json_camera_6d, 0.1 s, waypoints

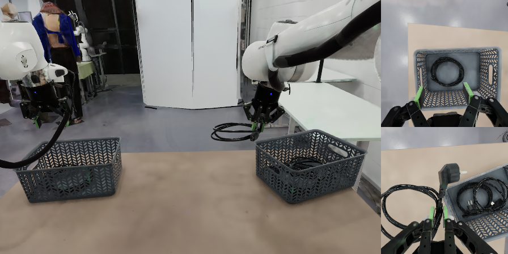R 229 1 865, -8 80 59, 99 12 -2, 16. L -469 -3 875, -1 82 58, 99 -8 14, 80. Camera 535, -3 -93 -37
{"right": {"position": [0.229, 0.001, 0.865], "rotation": [0.086, -0.583, 0.808, 0.993, 0.118, -0.020], "gripper": 0.016}, "left": {"position": [-0.469, -0.003, 0.875], "rotation": [-0.157, -0.571, 0.806, 0.988, -0.080, 0.135], "gripper": 0.080}}

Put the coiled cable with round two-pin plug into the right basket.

{"right": {"position": [0.259, 0.000, 0.862], "rotation": [0.090, -0.585, 0.806, 0.992, 0.122, -0.023], "gripper": 0.000}, "left": {"position": [-0.469, -0.003, 0.875], "rotation": [-0.152, -0.572, 0.806, 0.988, -0.084, 0.127], "gripper": 0.081}}
